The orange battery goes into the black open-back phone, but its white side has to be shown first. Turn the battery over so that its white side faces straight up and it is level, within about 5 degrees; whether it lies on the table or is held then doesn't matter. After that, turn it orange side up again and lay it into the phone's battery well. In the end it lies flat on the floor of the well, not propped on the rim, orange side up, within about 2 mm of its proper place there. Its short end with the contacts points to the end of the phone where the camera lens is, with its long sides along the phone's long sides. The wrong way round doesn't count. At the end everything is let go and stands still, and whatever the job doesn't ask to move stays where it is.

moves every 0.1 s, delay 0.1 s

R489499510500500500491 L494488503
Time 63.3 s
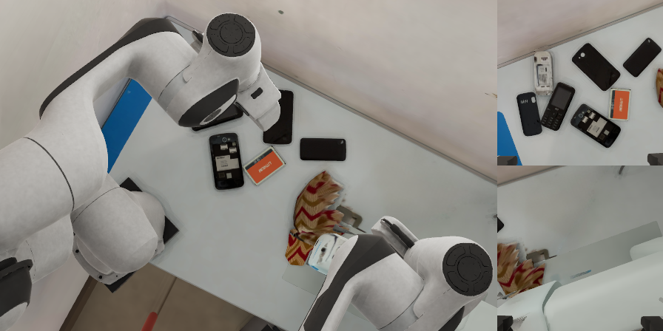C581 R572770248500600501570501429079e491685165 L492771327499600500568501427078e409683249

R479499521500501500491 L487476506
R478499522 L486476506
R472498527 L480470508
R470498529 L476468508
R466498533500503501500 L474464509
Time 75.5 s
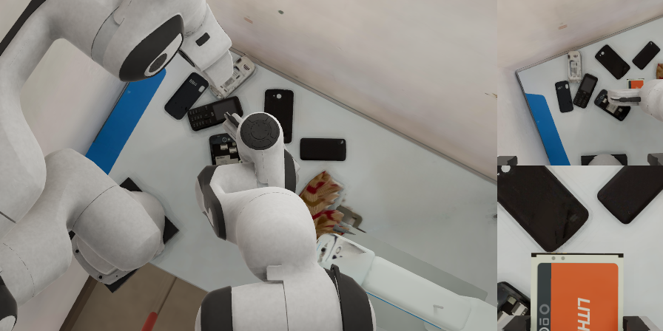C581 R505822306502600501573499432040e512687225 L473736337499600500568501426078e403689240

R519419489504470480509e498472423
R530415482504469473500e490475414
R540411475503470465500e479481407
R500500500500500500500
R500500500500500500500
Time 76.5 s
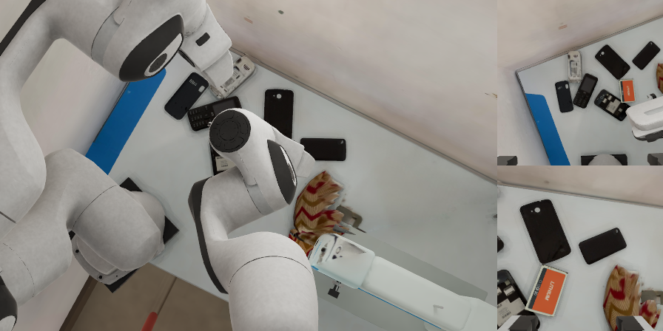C581 R511796304525597506588480458048e511679205 L473736337499600500568501427078e403689240

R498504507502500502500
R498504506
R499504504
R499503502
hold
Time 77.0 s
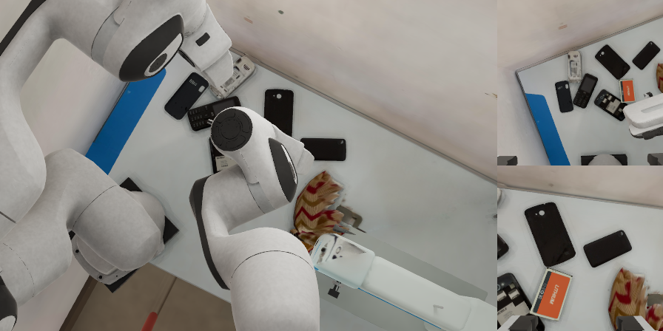C581 R510797306523597508589483458048e511679207 L473736337499600500568501427078e403689240

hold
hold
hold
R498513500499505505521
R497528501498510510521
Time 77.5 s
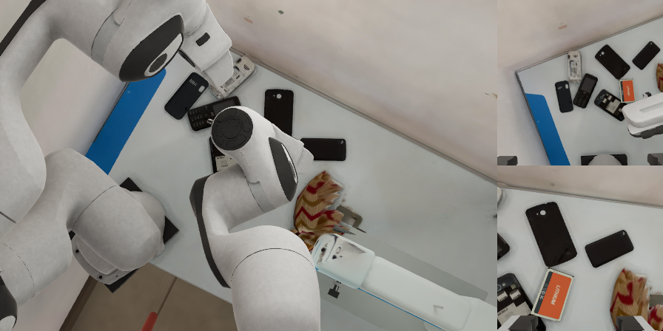C581 R510798306522597508589483457058e512680209 L473736337499600500568501427078e403689240

R495542503496514515511
R495551504495516518500
R497543505496512514500
R497539506496511513500
R497534506497509512500
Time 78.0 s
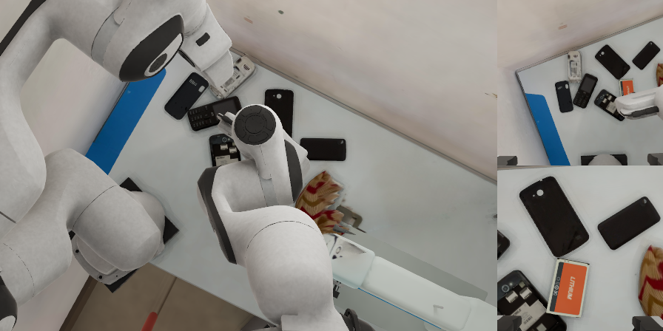C581 R508812307505600501582497443068e516683219 L473736337499600500568501427078e403689240

R497530506497508511500
R497526505498507509500
R497522504498505508500
R497518504498504507500
R497515503498503506500
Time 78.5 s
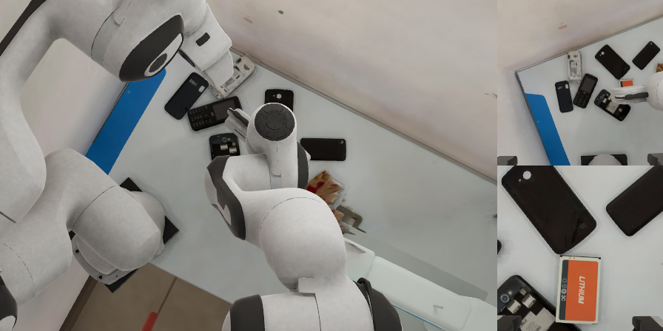C581 R507821308493600499575504434068e520687227 L473736337499600500568501427078e403689240

R497513503499502505500
R497512502499501505500
R497512502499501505500
R498512501499501505500
R498509501499501503500
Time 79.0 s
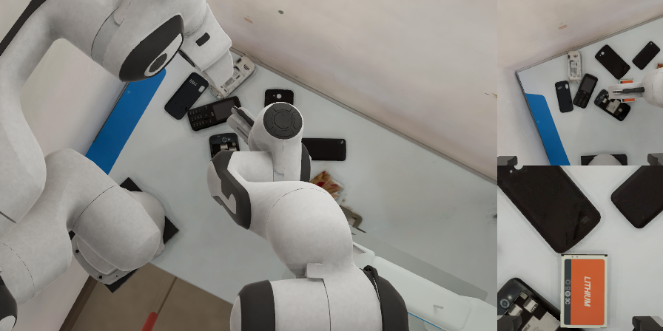C581 R507825308488599498572507431068e523690231 L473736337499600500568501427078e403689240

R499507501
R498504501
R499502501
hold
hold
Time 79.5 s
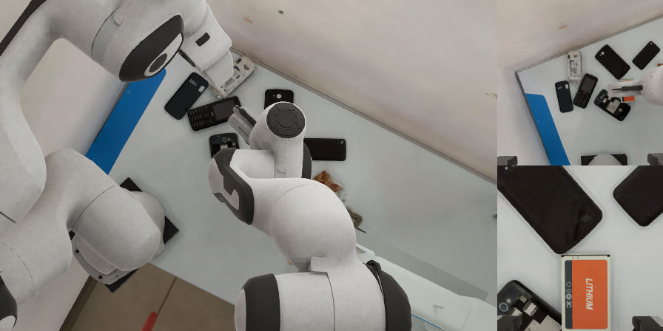C581 R507826309487599497571508430068e524691232 L473736337499600500568501427078e403689240

R499502499
hold
hold
hold
hold
hold
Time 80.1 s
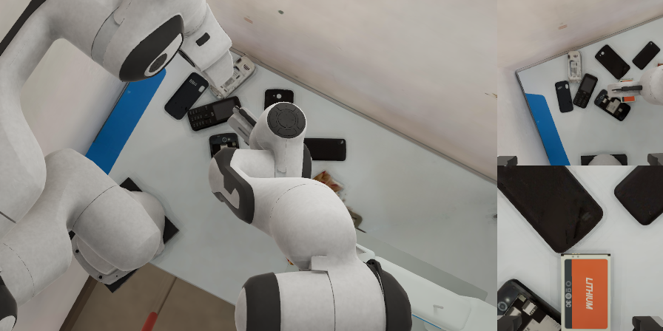C581 R506827309486599497572508431068e524692234 L473736337499600500568501427078e403689240

hold
R498517499e501509513
R496552495501500498500e501527537
R496569490500499497500e499537548
R497561489e499533541
R498540492
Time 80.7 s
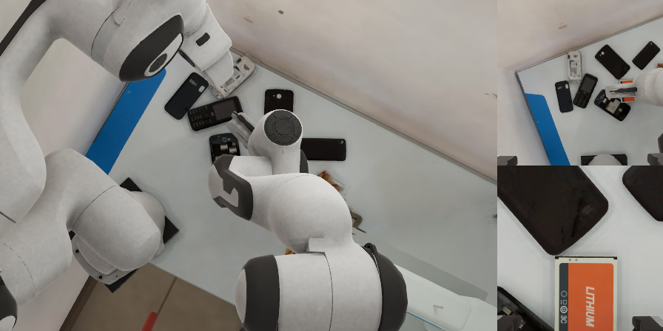C581 R505840306487599497573508432068e524696240 L473736337499600500568501427078e403689240

R500516500
R502501505
R503499505
R502500501
R501501499
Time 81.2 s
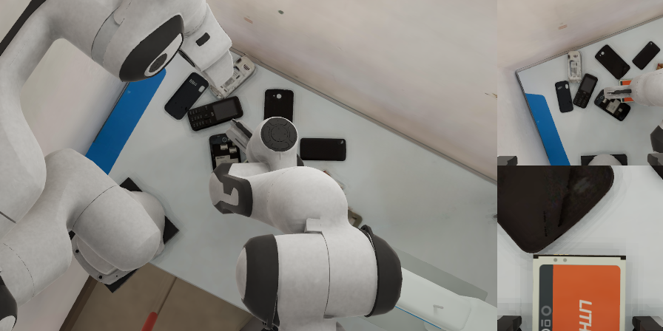C581 R505844307488599498573507432068e524700245 L473736337499600500568501427078e403689240

R500501498
hold
hold
hold
hold
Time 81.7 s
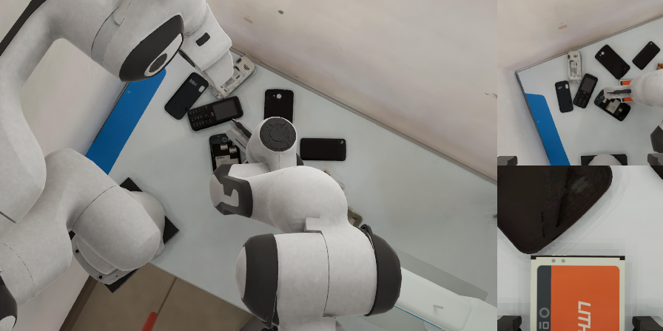C581 R505845306489599497572507431068e524701245 L473736337499600500568501427078e403689240

R500500499500500500481
R500500499500500500481
R500500499500500500494
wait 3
R500489499500500500506
R500479499
R500462499
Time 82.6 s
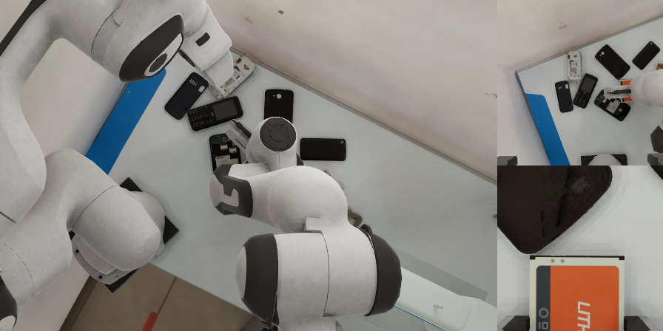C581 R505844307489599498572507431054e523699244 L473736337499600500568501427078e403689240

R500446498
R501452497
R502464493
R502480490
R501490489
